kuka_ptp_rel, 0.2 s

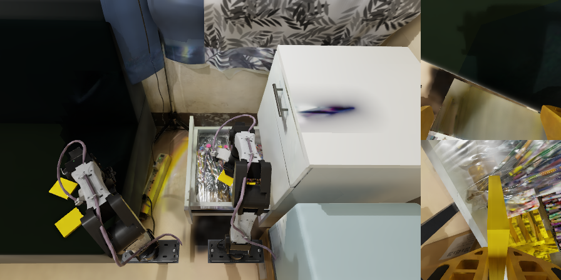R joints -2 105 76 -71 -6 -66, 294 -152 406, -15 12 -98, 88 -44 -19, 12. L joints 40 83 64 -71 5 -78, 192 302 449, 5 -7 -100, 88 48 1, 90. Camera -117 -44 1299, 54 -2 -84, 0 -100 2

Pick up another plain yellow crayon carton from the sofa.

R: PTP_REL {A1 -1.36, A2 -0.79, A3 -1.93, A4 1.98, A5 2.48, A6 -4.99}
R: GRIP(0.0)
L: PTP_REL {A1 2.35, A2 0.18, A3 0.54, A4 0.14, A5 -3.54, A6 -0.44}
L: GRIP(89.8)
